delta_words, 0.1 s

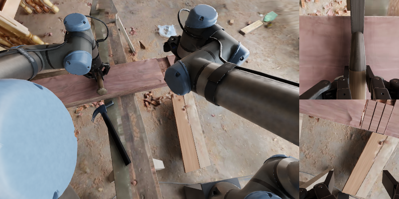R 155 548 379, 0 100 1, 85 0 52, 73. L -214 633 438, 0 100 0, 95 0 32, 26. Camera 699, 6 89 46, 100 -6 0

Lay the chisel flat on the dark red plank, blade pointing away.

R left 26 down 4 near 12 close 1 L up 3 open 26
